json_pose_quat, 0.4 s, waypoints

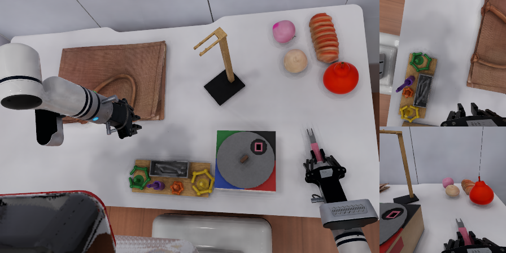R 265 -347 41, 91 19 -38, 19 -98 -3, 15. L 318 87 182, 7 -12 -99, 97 23 4, 17. Camera 134 -204 831, 25 23 -94, 5 -97 -22
{"right": {"position": [0.265, -0.347, 0.041], "rotation": [0.066, -0.826, -0.071, -0.555], "gripper": 0.015}, "left": {"position": [0.318, 0.087, 0.182], "rotation": [0.067, 0.620, 0.782, -0.025], "gripper": 0.017}}

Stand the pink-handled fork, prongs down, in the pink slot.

{"right": {"position": [0.278, -0.347, 0.074], "rotation": [0.069, -0.900, 0.092, -0.421], "gripper": 0.000}, "left": {"rotation": [0.068, 0.620, 0.781, -0.024]}}
